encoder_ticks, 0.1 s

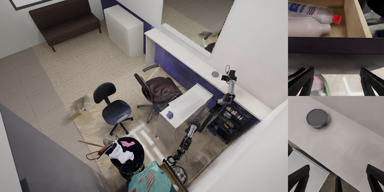R joints -55 64 80 -66 0 0, 158 -459 592, 37 -53 -76, -82 -57 -1, 89. L joints 109 167 70 61 19 13, -116 718 89, 4 83 -55, 100 -5 0, 71. Camera -263 1209 2139, 45 -35 -82, -61 -79 0
1417,2774,2956,1301,2045,2047,89,3293,3943,2847,2740,2259,2193,71

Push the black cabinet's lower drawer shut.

1417,2774,2956,1301,2045,2047,90,3261,4019,3021,2779,2256,2131,70
